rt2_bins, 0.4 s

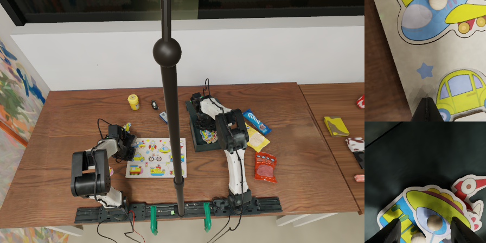R 398 -167 38, 4 -23 -97, -45 -87 19, 41. L 274 241 20, 25 -16 -95, -31 -95 8, 0. Camera -199 1 997, 56 -3 -82, -5 -100 0

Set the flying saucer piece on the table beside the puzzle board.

0 128 129 128 129 128 128 141 128 129 128 128 128 128 255
